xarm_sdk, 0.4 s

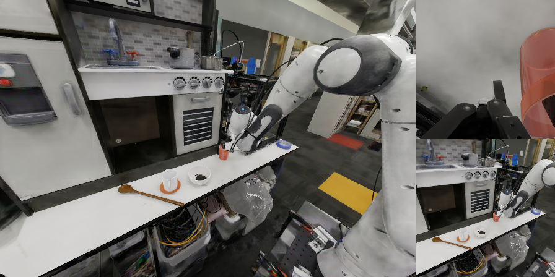R 633 -148 63, 32 -26 -91, 64 77 0, 38. Camera 153 465 558, 66 -58 -48, -64 -77 5
arm.set_servo_cartesian([632.9, -147.6, 63.4, 179.7, 24.5, 140.2])
arm.set_gripper_position(367)

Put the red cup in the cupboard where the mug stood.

arm.set_servo_cartesian([633.0, -149.2, 63.6, 179.8, 24.6, 140.2])
arm.set_gripper_position(330)
